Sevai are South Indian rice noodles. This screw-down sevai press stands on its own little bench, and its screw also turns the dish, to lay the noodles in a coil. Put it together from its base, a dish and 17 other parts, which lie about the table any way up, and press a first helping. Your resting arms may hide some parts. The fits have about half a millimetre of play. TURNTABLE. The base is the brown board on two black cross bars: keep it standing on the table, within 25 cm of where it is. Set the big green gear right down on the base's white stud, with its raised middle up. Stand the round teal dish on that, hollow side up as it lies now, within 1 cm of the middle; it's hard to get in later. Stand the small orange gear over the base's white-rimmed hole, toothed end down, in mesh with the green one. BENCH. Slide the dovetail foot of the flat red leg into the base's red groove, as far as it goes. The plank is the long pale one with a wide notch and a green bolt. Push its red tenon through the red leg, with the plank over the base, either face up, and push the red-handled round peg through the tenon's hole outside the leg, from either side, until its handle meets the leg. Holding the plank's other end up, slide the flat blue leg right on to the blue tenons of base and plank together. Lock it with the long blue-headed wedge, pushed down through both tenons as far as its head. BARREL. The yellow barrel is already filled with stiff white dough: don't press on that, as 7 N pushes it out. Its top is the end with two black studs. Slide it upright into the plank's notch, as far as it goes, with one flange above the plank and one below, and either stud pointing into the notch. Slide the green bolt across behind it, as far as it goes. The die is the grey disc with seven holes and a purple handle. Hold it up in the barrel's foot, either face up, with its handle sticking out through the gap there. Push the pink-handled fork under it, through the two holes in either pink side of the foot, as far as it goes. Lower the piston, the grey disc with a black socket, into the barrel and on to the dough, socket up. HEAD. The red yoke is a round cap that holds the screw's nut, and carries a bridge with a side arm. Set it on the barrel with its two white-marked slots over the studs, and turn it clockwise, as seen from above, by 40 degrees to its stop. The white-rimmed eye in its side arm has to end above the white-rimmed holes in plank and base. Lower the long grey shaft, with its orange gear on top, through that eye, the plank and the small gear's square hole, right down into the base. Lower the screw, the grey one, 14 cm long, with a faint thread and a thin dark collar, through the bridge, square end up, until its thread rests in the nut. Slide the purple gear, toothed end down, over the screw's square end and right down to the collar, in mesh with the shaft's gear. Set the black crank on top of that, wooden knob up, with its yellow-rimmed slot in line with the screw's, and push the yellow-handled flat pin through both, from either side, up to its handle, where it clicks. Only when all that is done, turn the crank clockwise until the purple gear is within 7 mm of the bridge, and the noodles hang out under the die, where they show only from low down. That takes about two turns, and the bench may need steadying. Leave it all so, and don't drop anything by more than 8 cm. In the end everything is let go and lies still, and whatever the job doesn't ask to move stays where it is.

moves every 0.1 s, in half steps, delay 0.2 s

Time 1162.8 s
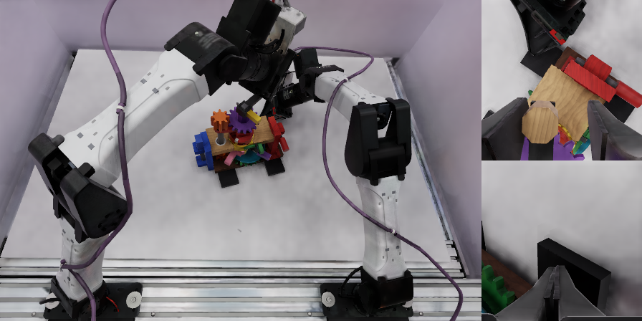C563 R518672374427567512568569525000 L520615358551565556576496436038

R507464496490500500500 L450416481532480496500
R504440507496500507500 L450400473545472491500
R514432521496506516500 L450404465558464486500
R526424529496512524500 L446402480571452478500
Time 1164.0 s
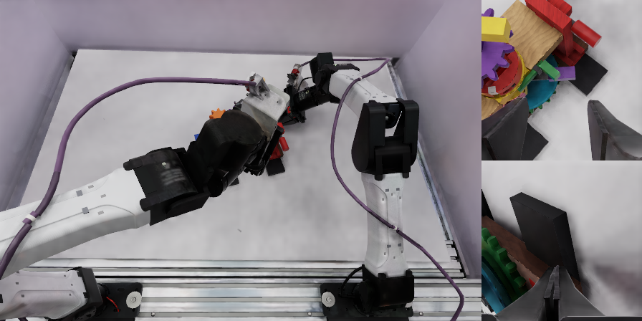C563 R528671371423564504564577501000 L514618323550541576583502444038

R520434530505512528500 L439468538535454473500
R513432530508508525500 L430496525530454478500
R508428533514506523500 L431508519526456481500
R502428534515504521500 L439488527524458482500
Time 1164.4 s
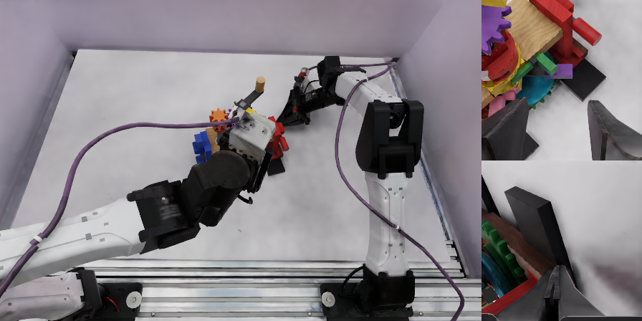C563 R531671371420560504560580492000 L512623319548530582586499449038

R498426533517504520500 L441480537523460484500
R496426534517504520500 L443478543521460486500
R496426534519504518500 L441484543520462491500
R498428533519504518500 L442490541519464493500
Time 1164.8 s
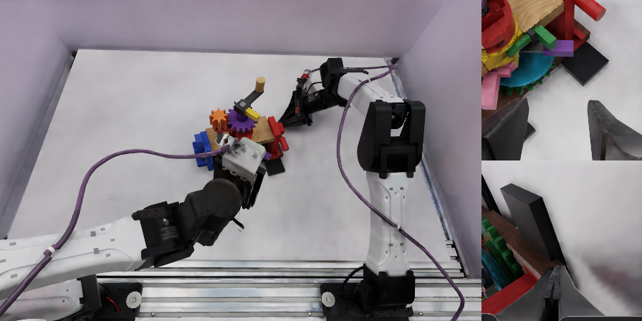C563 R532672371419559504558581490000 L510630315547527584587498452038

R497434532520502514500 L445488543517464496500
R498440527519500510500 L447488542516464496500
R497450519516500506500 L449488544516464498500
R497462511513498503500 L447494542516464500500
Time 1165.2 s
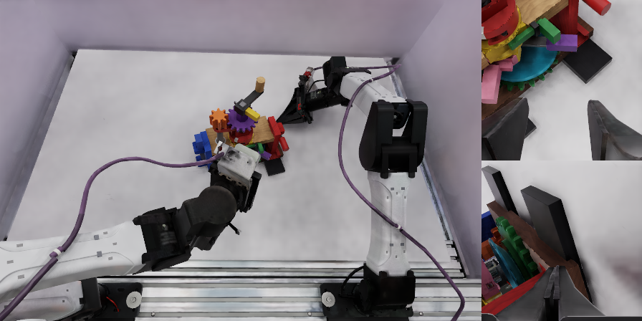C563 R533668373416554507553584490000 L509632315547525585588497453038

R499480502506500501500 L447500542515466501500
L447500542515466501500
R501514496 L449494544515466501500
R501518494495500497500 L451488545515466501500
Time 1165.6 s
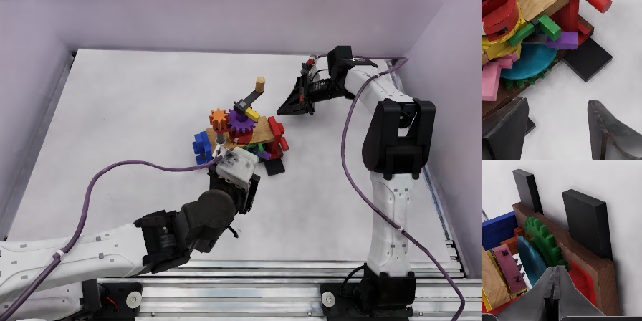C563 R532661376414551511551586497000 L509634314546524585588497453038

R500518492495500497500 L451484545515466501500
R501518494495500497500 L451484545515466501500
R501518494493500498500 L451484545515466501500
R501516496 L451484545515466501500
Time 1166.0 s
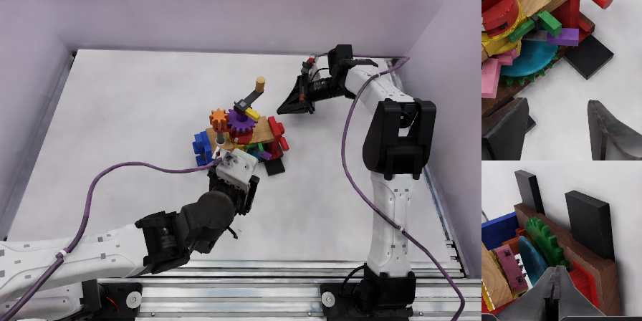C563 R532661376414551511551586498000 L509635314546524585588497453038

R501516496 L451486543513468501500
R501514496 L457486535511472501500
R501514496 L462486530509476502500
R503514495 L470490520507480502500
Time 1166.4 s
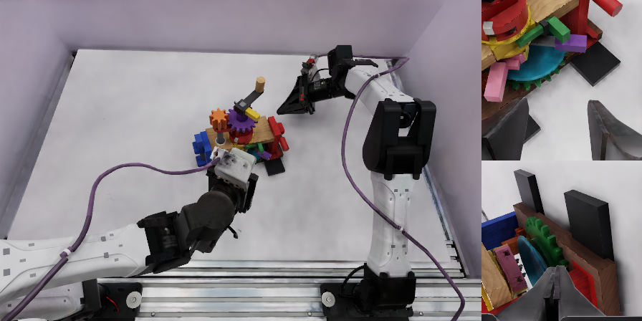C563 R532661376414551511551586497000 L507634316543522588590497457038

R501514498 L478496512505486503500
R502514500 L485498506503490503500
R502512500 L492502502
R502510500 L498504500
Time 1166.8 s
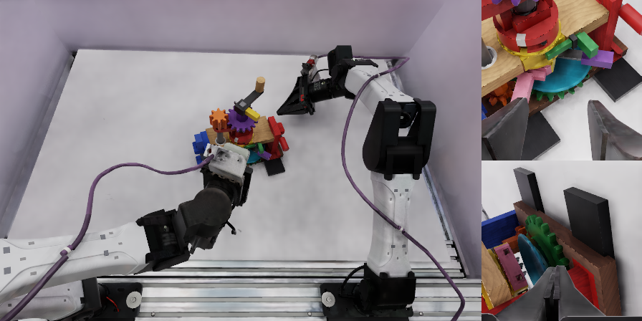C563 R532661376415551510551586496000 L504632319535518592594499465038

R500504502 L501504498
L503504497
R499496502 L503502497
R500496502 L503502497
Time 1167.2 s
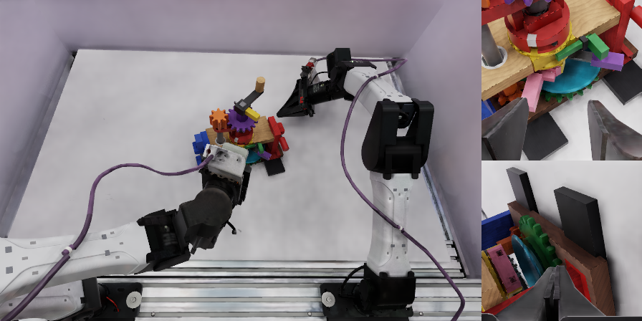C563 R532663375415552509551586494000 L502632319532518593594500467038

R500496502 L503502497
R500496502
R499496502
R499496502
R499496502
R501496504
R513484485500498500540 L484502494497502505533
R523472468496496499540 L466502486496502509533
R538452454496494499540 L446490480496502509525
R550430444496496499532 L435470477500500502500
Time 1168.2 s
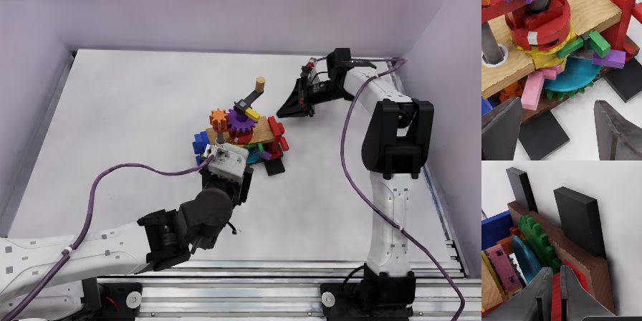C563 R532663375415552509552585494022 L502633319532519593594501467057

R553416448498496500529 L437460480
R550404453502498501517 L445464487503498497500
R543408456 L456476490
R536418460 L466484494502498500500
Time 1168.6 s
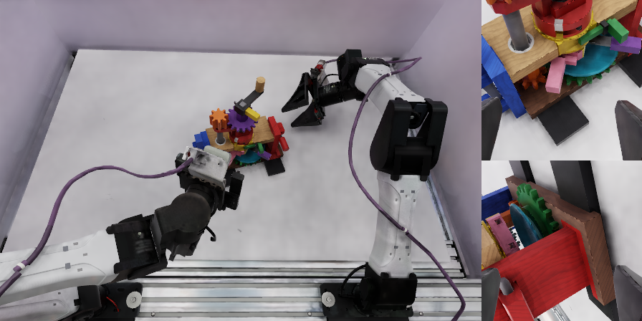C563 R539658370416553507553585491069 L494629315533519592594501466070

R528428462 L470486495
R521438468 L474488496
R517438477505498503500 L481490498
R515436484509500502500 L487494499
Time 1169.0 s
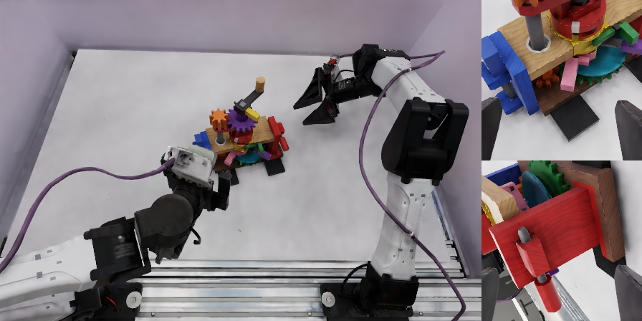C563 R545652366416554507553584491070 L490626314533518593594500467070

R514436488511500503500 L490498500
R514436490513500503500 L492498502
R514440488511500503500 L494498501
R512444489511500503500 L496496501
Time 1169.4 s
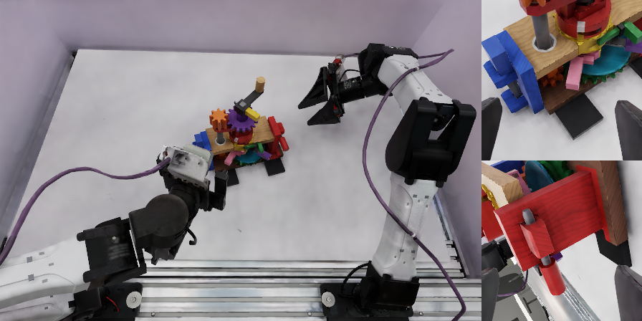C563 R548649365416554507553584490070 L488625314533519593594500467070

R510446489509500504500
R506448490509498504500
R504452491509498502500
R500456492509498502500
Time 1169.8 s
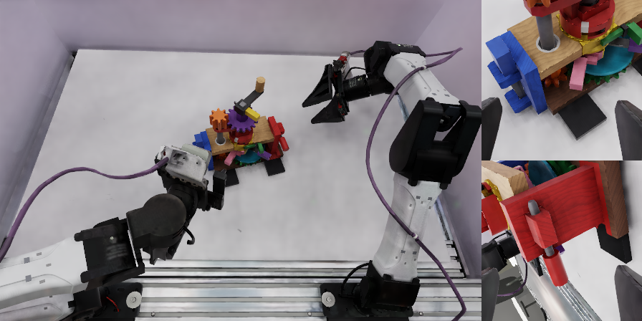C563 R550647365416554508553584491070 L488625314532518593594501467070

R500460492507498502500
R500460492507498502500
R500460492507498502500
R501464494507500502500
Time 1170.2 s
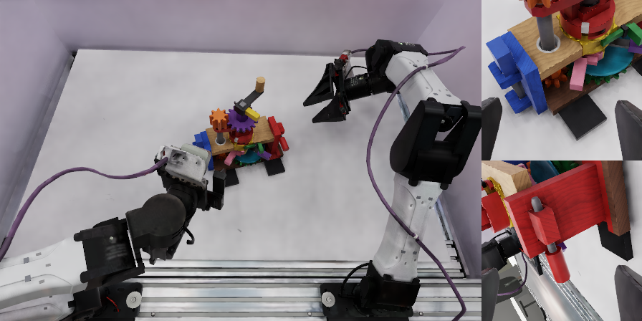C563 R550646365416554508553584492070 L488625314532518593594501467070

R499470496507500502500
R500482498
hold
R498510499
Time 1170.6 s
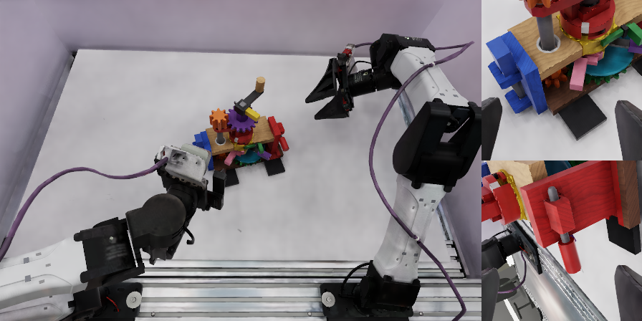C563 R550640364416554510553584495070 L488625314532518593594501467070

R498512499
R498512499
R498512499
R500514498
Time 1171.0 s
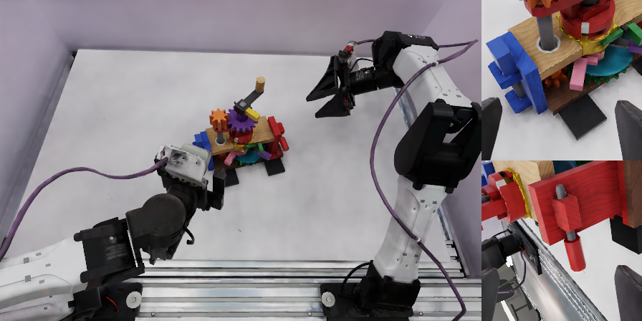C563 R550639364416553511553585496070 L488625314532518593594501467070

R500514498
R500512500
R500510500
R500508500
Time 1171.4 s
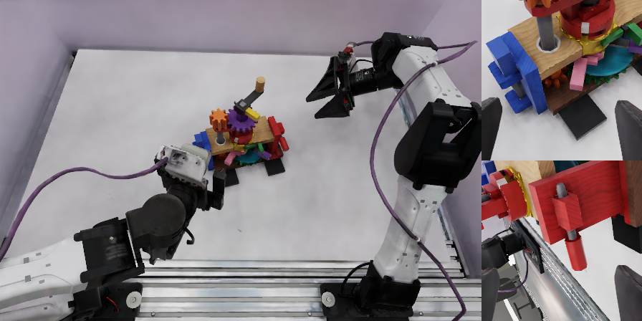C563 R550639363415552510552585496070 L488625314532518593594501467070

R500508500
R500508500
R500508500
R500508500
R500506500
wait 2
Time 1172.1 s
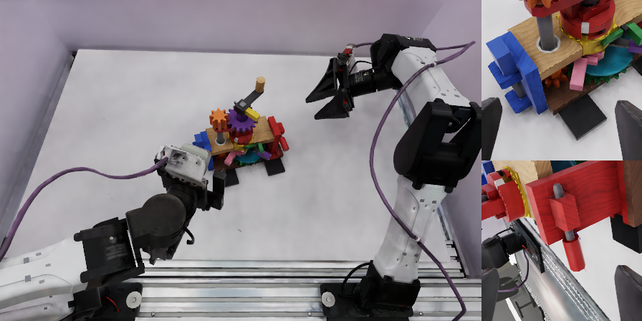C563 R550640363415552510552585495070 L488625314532518593594501467070

hold
hold
hold
hold
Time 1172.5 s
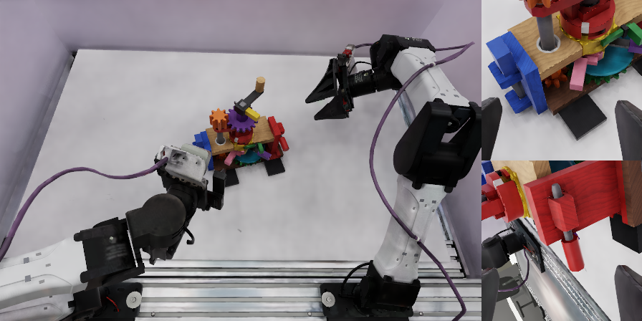C563 R550641363415552509552585494070 L488625314532518593594501467070

done
